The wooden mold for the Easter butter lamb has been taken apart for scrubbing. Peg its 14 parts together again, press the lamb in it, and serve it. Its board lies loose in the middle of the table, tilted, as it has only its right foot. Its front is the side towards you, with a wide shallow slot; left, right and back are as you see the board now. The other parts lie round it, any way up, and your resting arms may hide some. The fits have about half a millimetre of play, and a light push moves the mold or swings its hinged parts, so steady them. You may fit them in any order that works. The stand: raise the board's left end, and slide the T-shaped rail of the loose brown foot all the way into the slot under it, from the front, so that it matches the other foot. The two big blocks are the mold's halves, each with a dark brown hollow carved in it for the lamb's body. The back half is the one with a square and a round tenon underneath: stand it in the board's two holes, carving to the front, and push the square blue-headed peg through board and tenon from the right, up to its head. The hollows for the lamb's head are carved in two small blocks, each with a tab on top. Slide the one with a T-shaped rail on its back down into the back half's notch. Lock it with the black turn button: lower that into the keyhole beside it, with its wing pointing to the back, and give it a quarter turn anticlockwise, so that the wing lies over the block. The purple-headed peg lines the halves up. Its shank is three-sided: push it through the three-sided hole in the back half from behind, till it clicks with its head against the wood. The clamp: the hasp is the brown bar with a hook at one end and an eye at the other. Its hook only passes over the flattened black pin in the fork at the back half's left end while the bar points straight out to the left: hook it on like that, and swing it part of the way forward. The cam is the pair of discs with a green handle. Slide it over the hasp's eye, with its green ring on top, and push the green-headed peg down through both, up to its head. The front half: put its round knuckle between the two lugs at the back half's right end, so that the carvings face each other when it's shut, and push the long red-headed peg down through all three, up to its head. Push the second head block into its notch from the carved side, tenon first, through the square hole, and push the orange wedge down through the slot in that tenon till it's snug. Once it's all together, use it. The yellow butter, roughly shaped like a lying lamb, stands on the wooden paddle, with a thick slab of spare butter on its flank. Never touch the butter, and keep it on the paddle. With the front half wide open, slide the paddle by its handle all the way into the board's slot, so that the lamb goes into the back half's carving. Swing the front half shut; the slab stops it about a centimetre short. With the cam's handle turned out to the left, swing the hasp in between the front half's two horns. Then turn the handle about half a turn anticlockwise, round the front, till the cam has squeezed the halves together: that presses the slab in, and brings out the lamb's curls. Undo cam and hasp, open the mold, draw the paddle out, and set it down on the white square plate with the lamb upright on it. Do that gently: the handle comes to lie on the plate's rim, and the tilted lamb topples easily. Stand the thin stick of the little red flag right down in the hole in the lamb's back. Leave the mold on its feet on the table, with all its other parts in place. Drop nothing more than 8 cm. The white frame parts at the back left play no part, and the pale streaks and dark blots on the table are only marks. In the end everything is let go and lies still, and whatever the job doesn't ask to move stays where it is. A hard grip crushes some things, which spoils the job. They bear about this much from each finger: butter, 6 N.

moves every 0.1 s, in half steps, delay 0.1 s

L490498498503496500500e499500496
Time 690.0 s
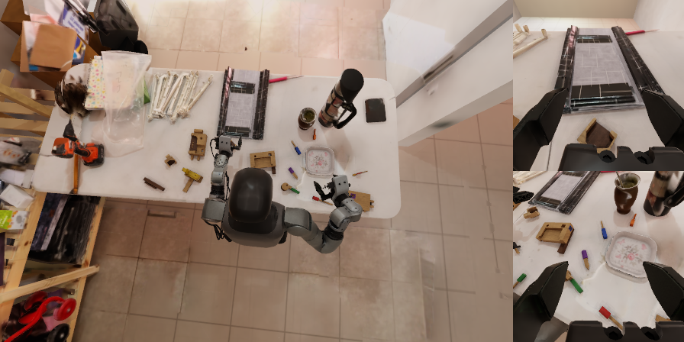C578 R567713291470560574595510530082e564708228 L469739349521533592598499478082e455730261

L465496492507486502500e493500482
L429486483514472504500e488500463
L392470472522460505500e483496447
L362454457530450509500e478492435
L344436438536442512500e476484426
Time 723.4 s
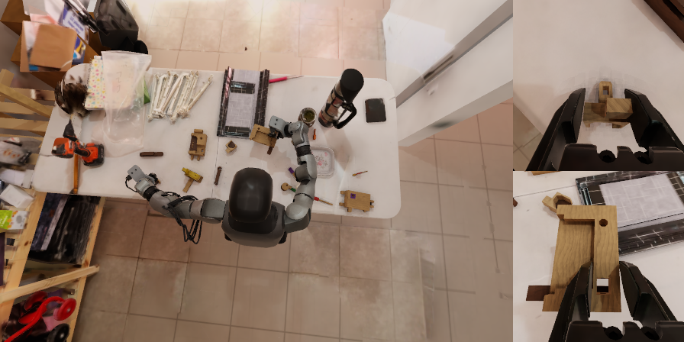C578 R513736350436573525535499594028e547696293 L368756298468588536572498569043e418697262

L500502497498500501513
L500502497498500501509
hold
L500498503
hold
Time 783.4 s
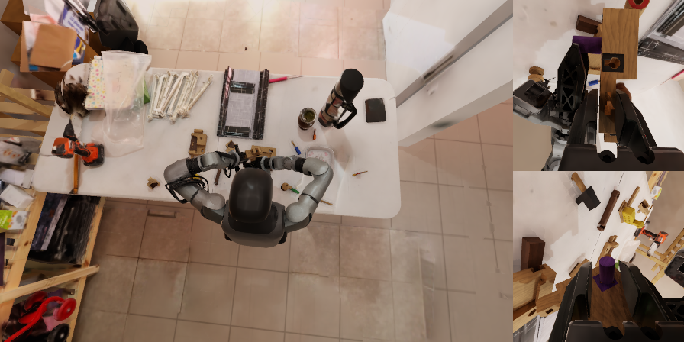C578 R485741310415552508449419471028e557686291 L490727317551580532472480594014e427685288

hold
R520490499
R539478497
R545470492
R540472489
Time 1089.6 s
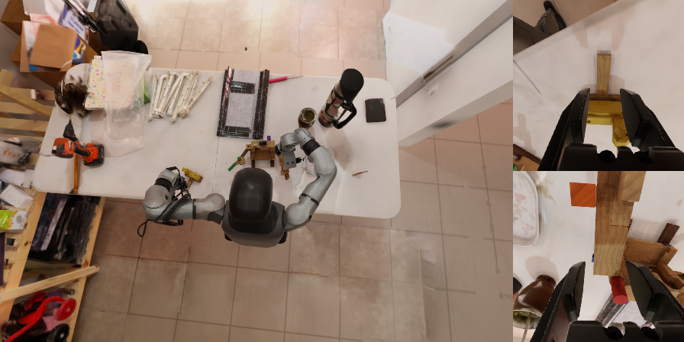C578 R530733323499600506402500480044e556674292 L413749288499600500411499546033e419669260

hold
L500518500
L502538499
L501552502
L498554501
L496544501
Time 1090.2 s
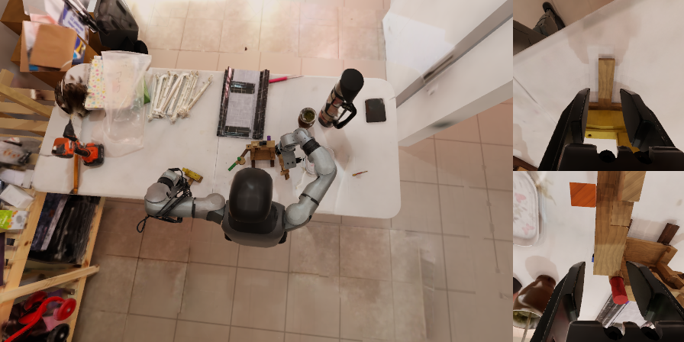C578 R530733323499600506402500480044e556674292 L414755288499600500412500547033e419671263

L496534501
L496520501
L497510500
L497504500
hold
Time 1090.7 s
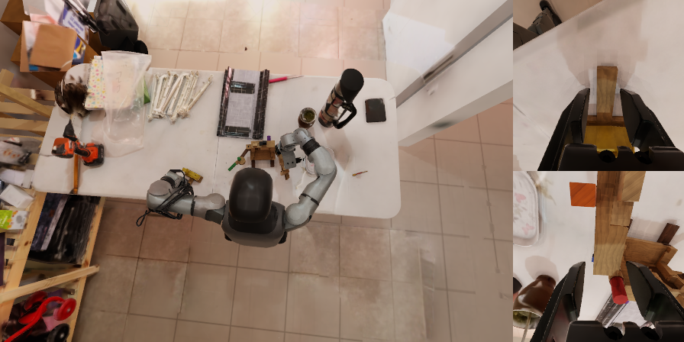C578 R530733323499600506402500480044e556674292 L413761288499600500412499547033e419674267

L498502501498498501475
L498502501498498501475
L498500501500498500486
L498500501501500502489
L501500502500500500489
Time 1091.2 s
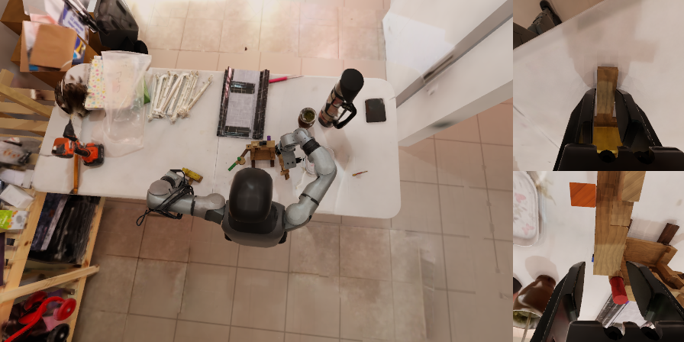C578 R530733323499600506402500480044e556674292 L413761288499600500411499546019e419674267

L501500502500500500489
hold
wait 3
R498470491498512510500 L501482502
R496440483495524519500 L500466500
R496432483490546529500 L499454514501484507490
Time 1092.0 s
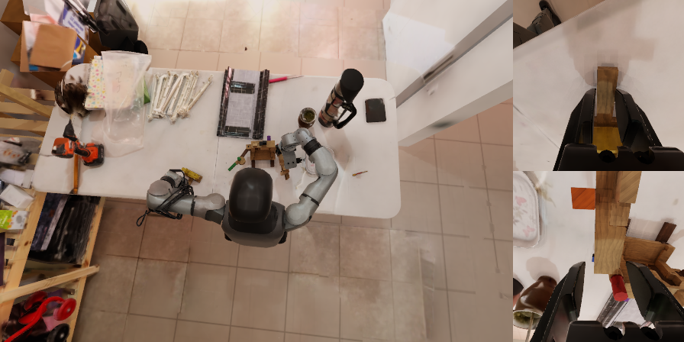C578 R530730322496600506401497485044e558673291 L413760288498600500411499545019e419674267

R495444484485562533500 L498452532503470513490
R499458498481574531500 L497456544502460524490
R501466507479576528500 L491462543501458533490
R501472520477578526500 L491472533498464532490
R505474529479580525500 L490478523498470530490
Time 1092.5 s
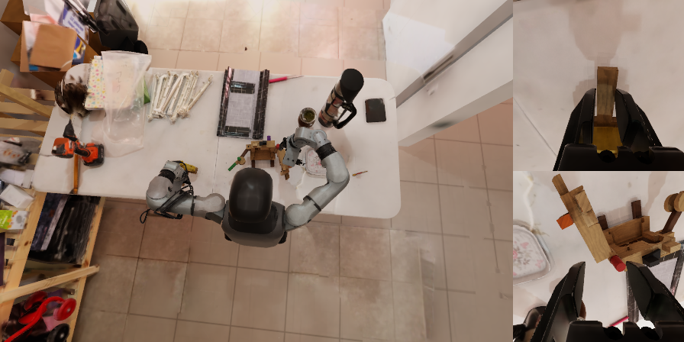C578 R530719321477597502409478534044e564668285 L411751295481598498405482524019e419673268

R500474538480580524500 L496486514498482517490
R495474545480580524500 L499492511502490506490
R482480548476580525500 L500494510
R471486550473578524500 L502496512
R459508541466576522500 L502496512
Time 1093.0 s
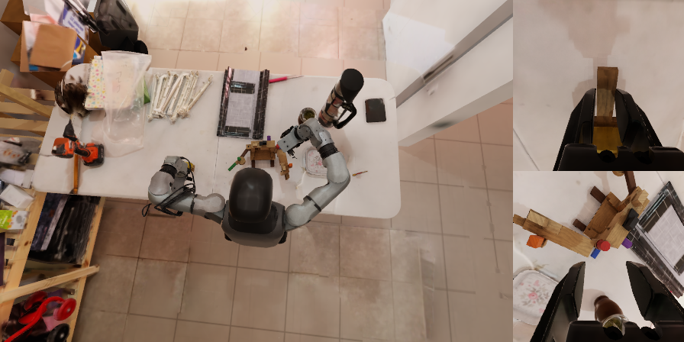C578 R528715329461592504449475582044e564668285 L410750296472596493405473514019e419674271

R453528531461574521500 L502496512
R462542513461562516500 L502496509
R476548502465552511500 L501498504
R490530500480530504500
R498512501493514501500e500514503
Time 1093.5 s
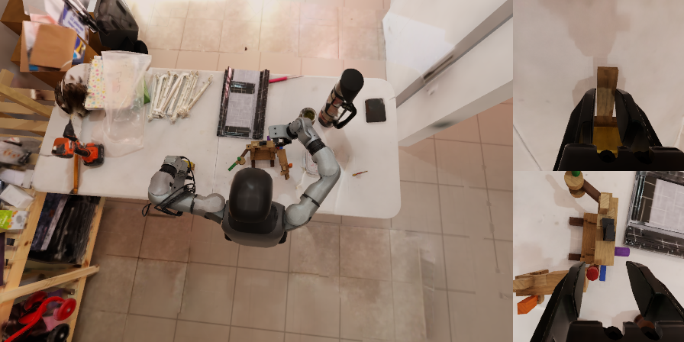C578 R518722333452588500493496600044e558671290 L410749297472596495405473513019e419674271

R503502503e504510499
R501496504
R501494504
R501496502
R501498502
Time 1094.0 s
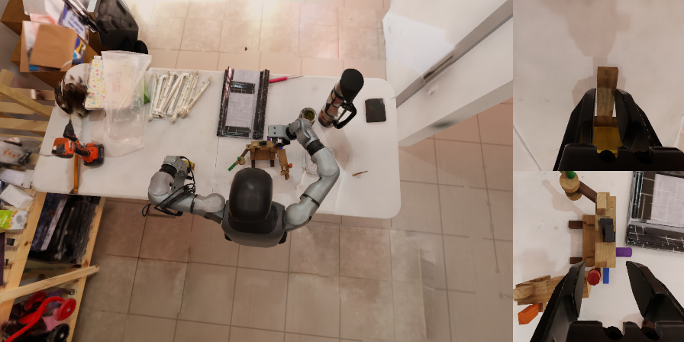C578 R518723333451587500498498600044e558673291 L410749297472596495405473513019e419674271

R501496502
R501496502
hold
hold
hold
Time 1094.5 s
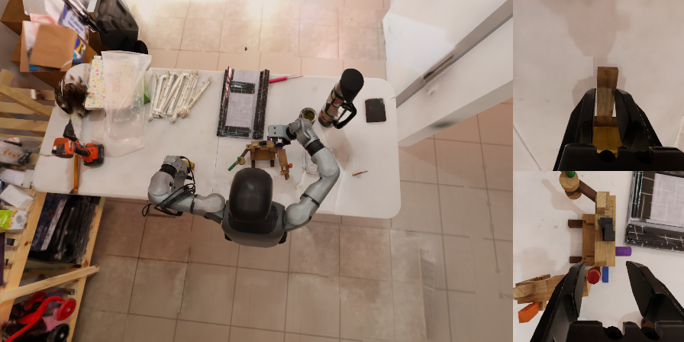C578 R518723333451587501498498600044e558673291 L410749297472596495405473513019e419674271

R491516502
R483532504
R477548503
R478552502
R483544501
R488534502
